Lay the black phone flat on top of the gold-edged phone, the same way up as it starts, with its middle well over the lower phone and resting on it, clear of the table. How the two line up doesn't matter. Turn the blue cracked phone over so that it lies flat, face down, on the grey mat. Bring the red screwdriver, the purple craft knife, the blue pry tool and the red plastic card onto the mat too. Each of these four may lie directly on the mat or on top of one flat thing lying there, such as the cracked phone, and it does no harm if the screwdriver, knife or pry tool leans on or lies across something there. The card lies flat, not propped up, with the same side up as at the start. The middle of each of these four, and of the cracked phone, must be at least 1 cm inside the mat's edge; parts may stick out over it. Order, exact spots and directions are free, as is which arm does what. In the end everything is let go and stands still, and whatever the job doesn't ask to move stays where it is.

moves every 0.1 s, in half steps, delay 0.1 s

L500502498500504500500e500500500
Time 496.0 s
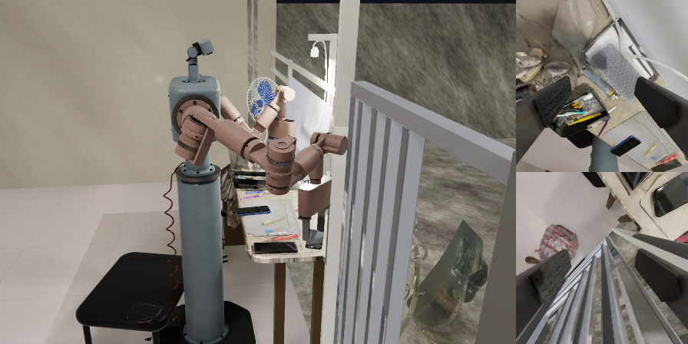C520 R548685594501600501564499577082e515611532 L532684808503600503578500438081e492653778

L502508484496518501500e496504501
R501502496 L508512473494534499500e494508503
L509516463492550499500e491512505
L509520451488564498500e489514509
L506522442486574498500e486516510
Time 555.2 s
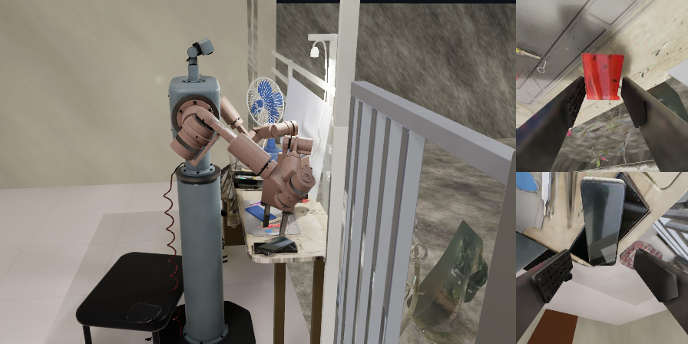C520 R516700632487598488568500427078e524643577 L551707719515598490556500583045e497650779

L383538486500510500500e420586493
L396530490498506502500e428572494
L448516495e462534499
L486506498
hold
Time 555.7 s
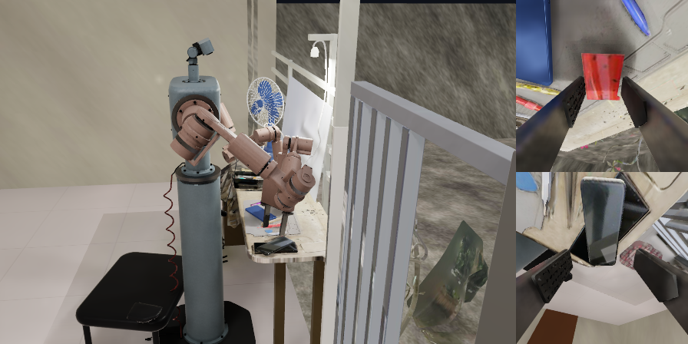C520 R516700632487598488568500427078e524643577 L532713717514598489560501580045e485662778

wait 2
L502512502
L502524502
L500528502
L498520500
L498514500
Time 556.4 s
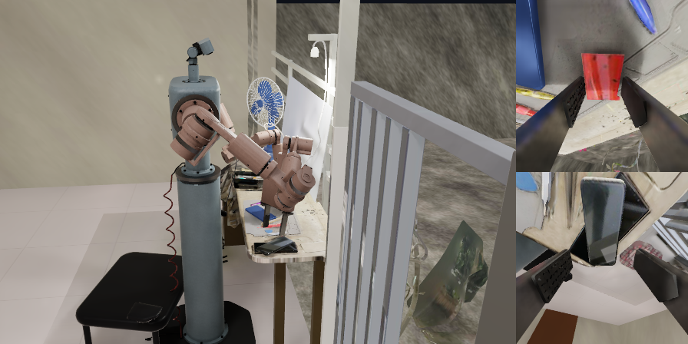C520 R516700632487598488568500427078e524643577 L532717717514598489559501581045e484663779

L500508500500500498514
L500504502500500498513
L500502502500500500506
hold
hold
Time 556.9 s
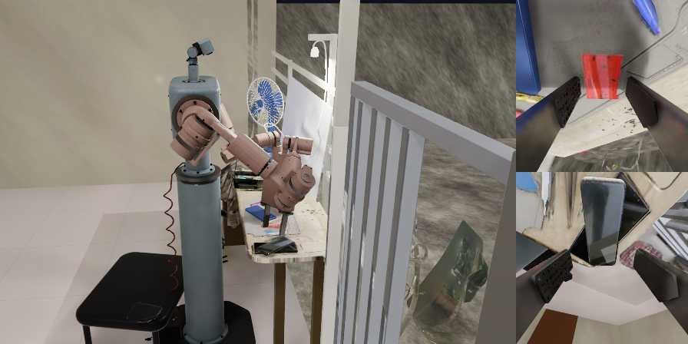C520 R516700632487598488568500427078e524643577 L532718717515598489559500580057e484664779

hold
L498480498
L500460498
L500422498500500500524
L502392498500500500524
L505428497498502498508
L503478496
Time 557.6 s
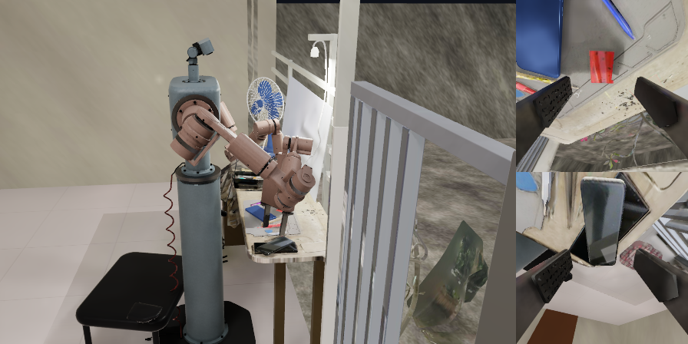C520 R516700632487598488568500427078e524643577 L532703717515598489559500581081e488660776

hold
hold
hold
hold
hold
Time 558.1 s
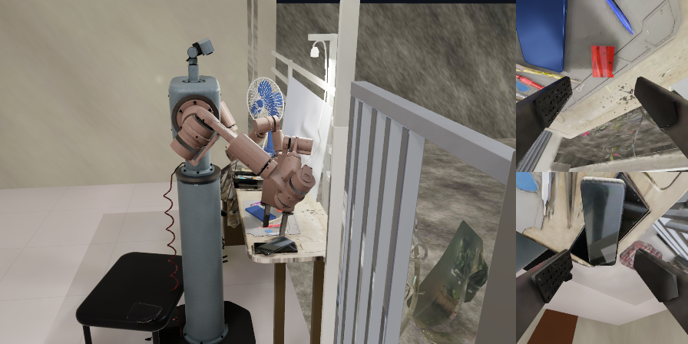C520 R516700632487598488568500427078e524643577 L532701717515598489560500580081e489659775

hold
hold
hold
hold
hold
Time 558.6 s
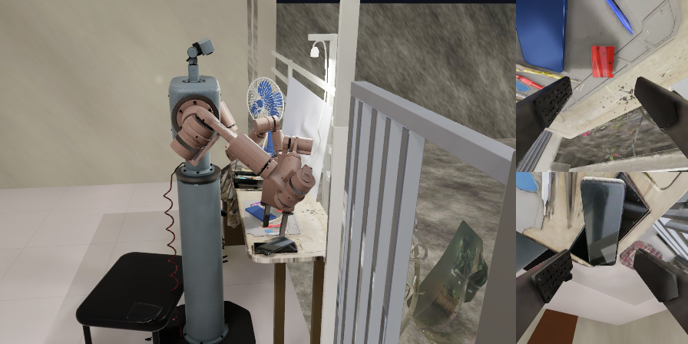C520 R516700632487598488568500427078e524643577 L532701717515598489560500580081e489659775

hold
hold
hold
hold
hold
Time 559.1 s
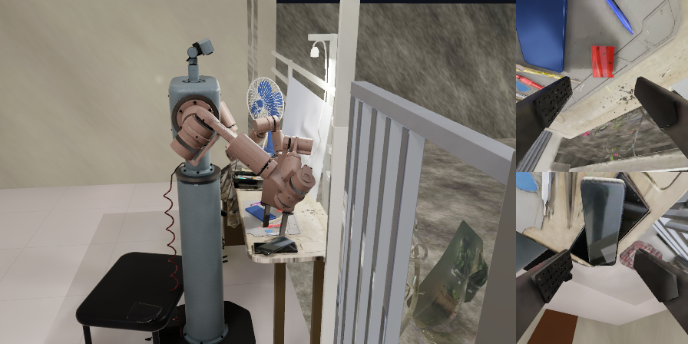C520 R516700632487598488568500427078e524643577 L532701717515598489560500580081e489659775

done
